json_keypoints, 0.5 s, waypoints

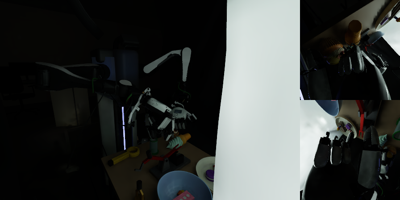R 436 -44 140, -5 46 -89, -89 -42 -16, 36, tips 49 101 62, 50 40 68, 27 74 -2, 39 71 -18, 48 69 -36. L 289 160 29, -23 -47 -85, 73 -67 17, 57, tips 31 -120 65, 35 -31 74, 25 -74 9, 40 -72 -4, 57 -69 -15. Camera 821 -345 411, -81 53 -25, 55 84 0
{"right": {"points": [442.1, -99.3, 246.6, 460.8, -32.3, 144.8, 410.6, -55.8, 135.6], "thumb": [48.6, 101.3, 62.2], "index": [50.4, 40.1, 68.0], "middle": [27.3, 73.7, -2.4], "ring": [39.2, 71.3, -17.9], "little": [47.9, 68.7, -36.1]}, "left": {"points": [316.8, 216.4, 131.0, 317.4, 134.3, 35.3, 261.3, 185.7, 22.1], "thumb": [31.0, -120.1, 65.3], "index": [35.5, -30.8, 74.4], "middle": [25.2, -74.0, 8.7], "ring": [40.5, -72.4, -4.3], "little": [57.0, -69.2, -15.4]}}

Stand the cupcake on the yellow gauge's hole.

{"right": {"points": [363.5, -216.0, 217.8, 384.7, -139.7, 122.4, 325.1, -155.5, 116.7], "thumb": [48.6, 101.2, 62.2], "index": [50.5, 40.5, 67.9], "middle": [27.2, 73.7, -2.4], "little": [47.8, 68.7, -36.2]}, "left": {"points": [316.7, 216.2, 130.8, 301.6, 148.6, 31.4, 277.0, 171.2, 25.6]}}
